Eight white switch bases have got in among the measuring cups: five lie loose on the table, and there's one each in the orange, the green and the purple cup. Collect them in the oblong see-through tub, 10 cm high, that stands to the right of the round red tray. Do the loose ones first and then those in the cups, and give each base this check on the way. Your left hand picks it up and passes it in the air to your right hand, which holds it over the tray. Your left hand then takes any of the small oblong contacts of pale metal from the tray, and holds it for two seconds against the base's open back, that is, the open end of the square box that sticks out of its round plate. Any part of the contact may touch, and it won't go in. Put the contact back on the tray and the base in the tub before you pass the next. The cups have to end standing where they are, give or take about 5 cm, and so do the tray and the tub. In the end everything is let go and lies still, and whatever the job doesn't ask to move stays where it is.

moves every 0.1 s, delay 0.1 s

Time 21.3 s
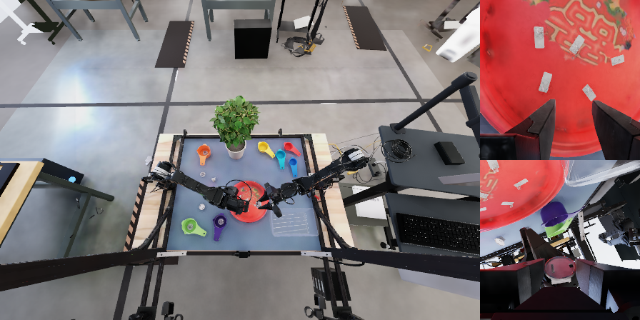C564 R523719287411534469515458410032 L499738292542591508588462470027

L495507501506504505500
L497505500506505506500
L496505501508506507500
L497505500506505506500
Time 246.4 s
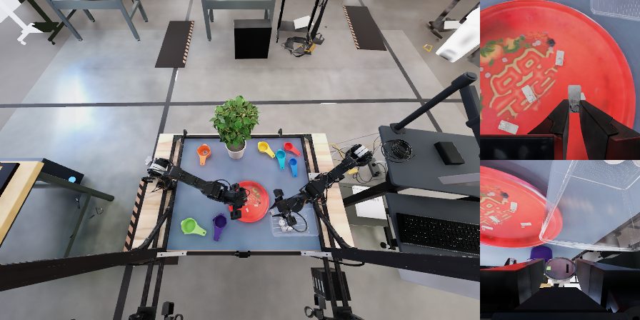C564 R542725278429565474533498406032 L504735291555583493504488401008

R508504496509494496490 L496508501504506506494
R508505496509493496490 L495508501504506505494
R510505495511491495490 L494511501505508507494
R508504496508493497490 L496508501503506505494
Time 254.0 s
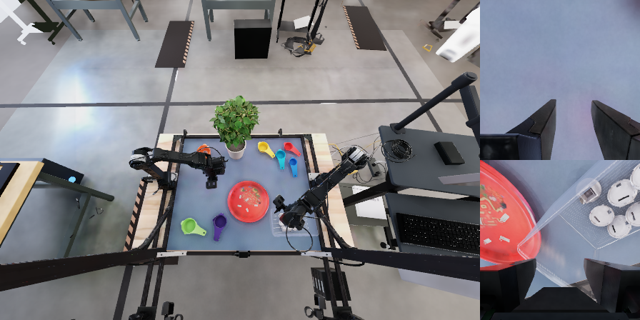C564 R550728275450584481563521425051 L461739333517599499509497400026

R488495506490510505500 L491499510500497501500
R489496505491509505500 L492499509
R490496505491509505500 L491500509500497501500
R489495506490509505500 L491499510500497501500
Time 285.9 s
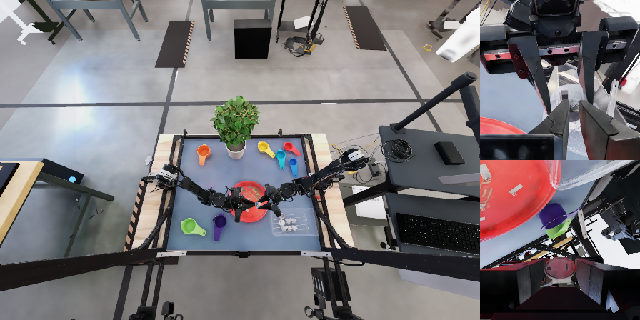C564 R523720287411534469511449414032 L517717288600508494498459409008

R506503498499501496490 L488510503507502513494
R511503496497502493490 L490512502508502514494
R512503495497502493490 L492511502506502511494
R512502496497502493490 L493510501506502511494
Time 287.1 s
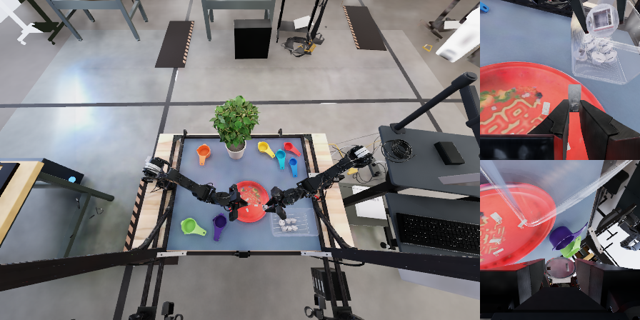C564 R534721283421555473485441421032 L508729290585552493502483402008

R508501497497504492490 L495509501504503509494
R512502496496505489490 L494511501505504511494
R509502496496504492490 L495508500504503508494
R509502497497505492490 L495508501504504508494
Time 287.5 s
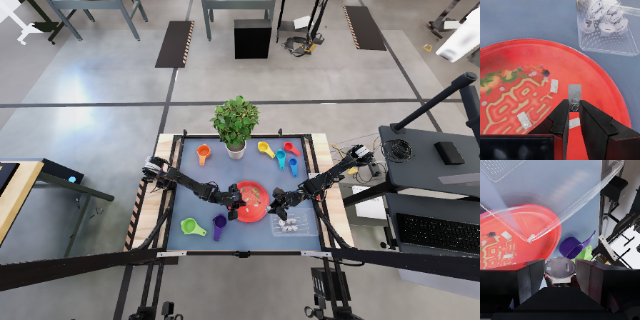C564 R537722282426563475473439426032 L506733290577563492500488401008

R511502496497506489490 L494511502505505511494
R509501497497505491490 L496508502504503508494
R509502497497506491490 L495510501504503509494
R511503496497507489490 L494511501504504511494
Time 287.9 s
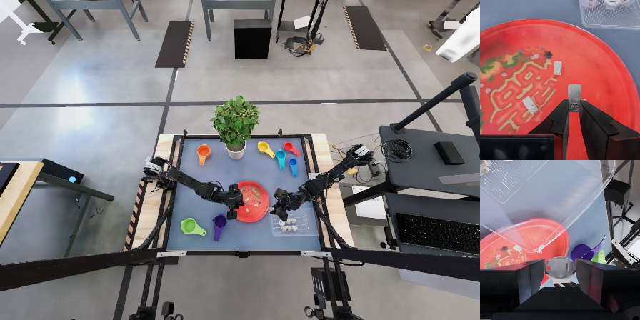C564 R540722281432570478461441429032 L504735291570571493497493400008

R509501496497506491490 L496507500503504508494
R509502497497506491490 L496508501503504508494
R512503496497508488490 L494511502504505511494
R509502496498506491490 L495509501503504508494
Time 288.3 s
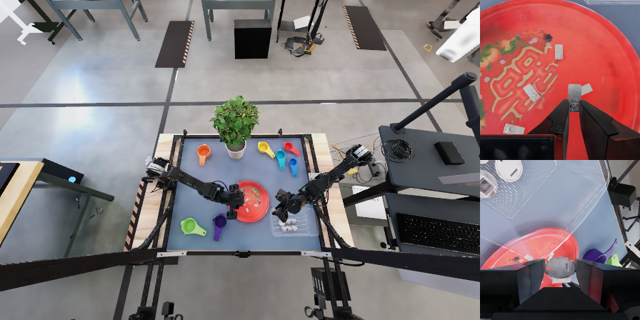C564 R545722279441579482445444438032 L502740292557582493491497400008

R510502497498506491490 L495508501503505508494
R512502496498508488490 L494511501504506511494
R509502497498507491490 L495508502503504508494
R509502496499507491490 L495509501503504508494
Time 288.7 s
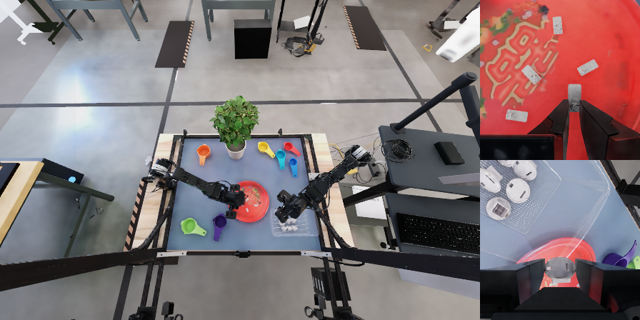C564 R548723278450585486432451445032 L499743292546588492484500401008

R512503496499509489490 L495511501503506511494
R509502497499507491490 L496508500502504509494
R509504497499507491490 L496509501502504508494
R511504495499509489490 L497511500502505508494
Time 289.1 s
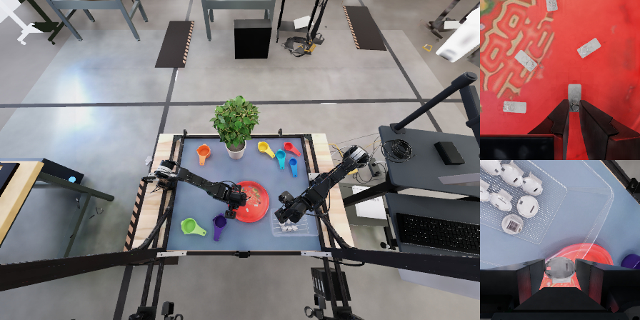C564 R551723277458590489422459452032 L498746292536593493479501402008

R515507495499512487490 L496511501502504507494
R514508496500512487490 L498509500501502504494
R510507497500509490490 L500506500
R510508497501509491490 L500505500
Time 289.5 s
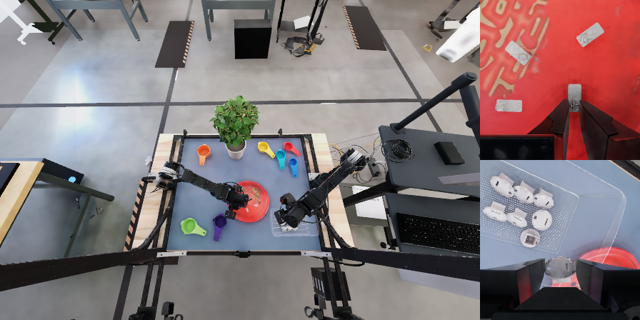C564 R556726275473596495410473467032 L496750293528596493475501403008

R510510497501510490490 L500504500
R508509497501509491490 L500504500
R507509497501509491490 L500502500
R508512498502509491490
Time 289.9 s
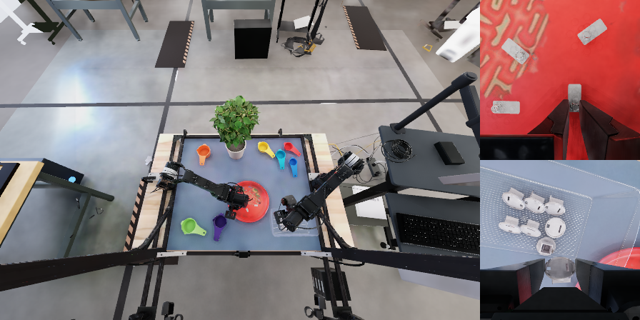C564 R559729274483599500404484478032 L496752293528596493475501403008

R507511498501508492490 L499501500
R506512499502507493490 L500500499500501500514
R505512498502507493490 L500500499500501500513
R506514499502508493490 L500500500500500500510
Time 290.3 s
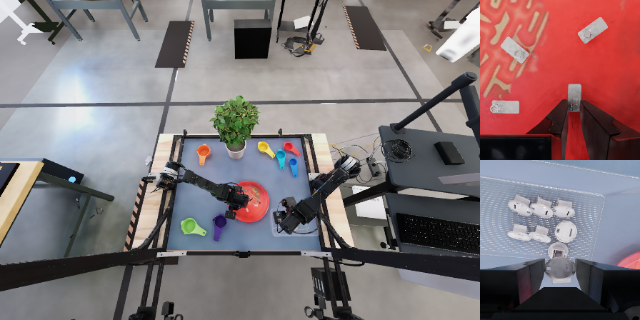C564 R561734274494600504401494489032 L496752293528596493474501403018

R506515498502508493490
R504515499502505495490 L499494501
R503514499501503497490 L500488501
R502514499 L500485500
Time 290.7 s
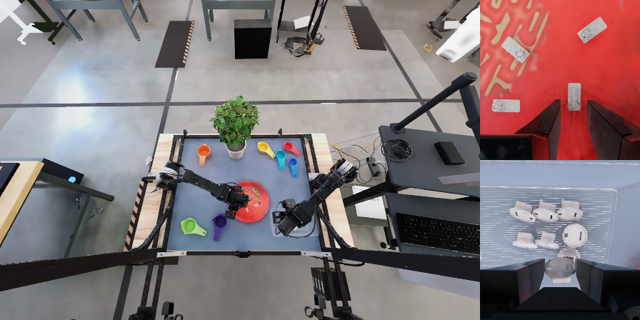C564 R563740274500600506400501497032 L496750293528596493475501403019

R502512500500501498490 L499488499
R501510500 L496489500
R501509500 L495487500499500498500
R501508500 L495489500
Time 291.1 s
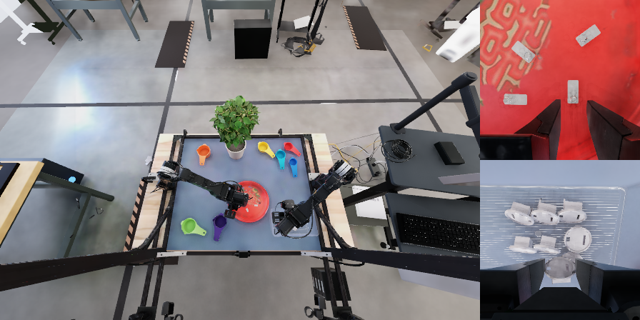C564 R563744274502600506400502498032 L495745293529596493475501403019

R502505500500500500514 L493491501500501499511
R501501501500500500512 L491491502500501498511
R501500501501500499511 L489490501499501498507
R501500500 L489490501499501498500
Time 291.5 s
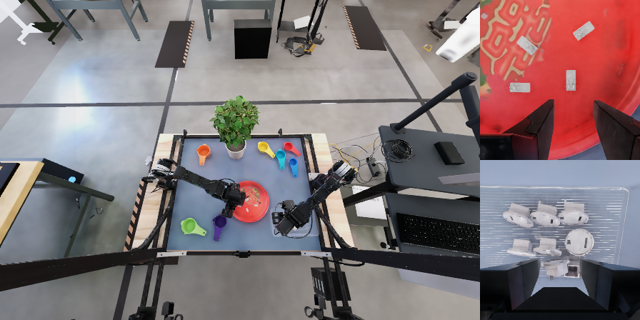C564 R563745273502600506400502498043 L492741293531595492474501403029

L489490502499501498500
L489490502500501497500
L489490501
L489490501499501498500
